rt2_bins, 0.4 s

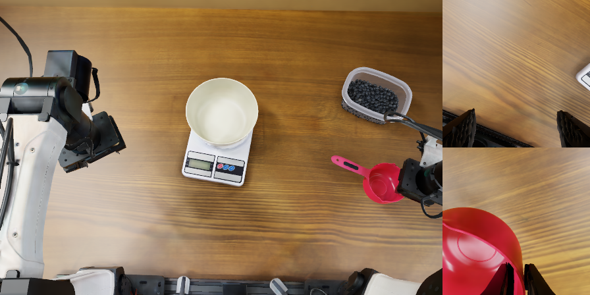R 220 -359 101, 1 8 -100, -35 -93 -8, 6. L 255 266 208, 2 3 -100, 47 -88 -2, 60. Camera 53 28 862, 32 1 -95, 2 -100 0

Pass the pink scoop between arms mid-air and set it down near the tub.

0 131 108 92 129 127 130 255 128 128 127 127 128 129 88
